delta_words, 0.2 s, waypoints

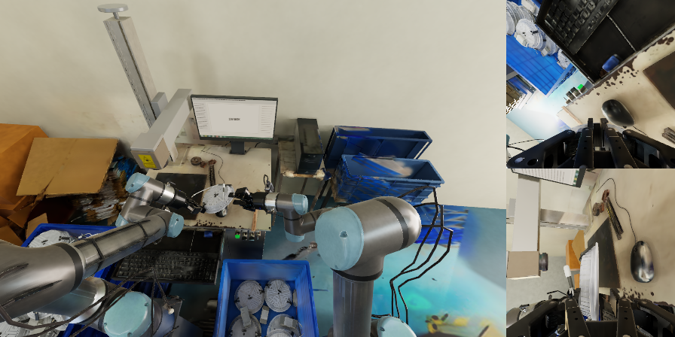R -77 765 523, -88 35 31, 33 94 -11, 46. L -220 811 494, 61 78 13, -59 34 73, 13. Camera 952, 1 73 68, 100 -1 0

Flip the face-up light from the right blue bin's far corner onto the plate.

R right 13 up 3 near 3 tipleft 1 close 1 L left 27 down 1 away 12 tipaway 1 ccw 4 tipleft 6 close 13
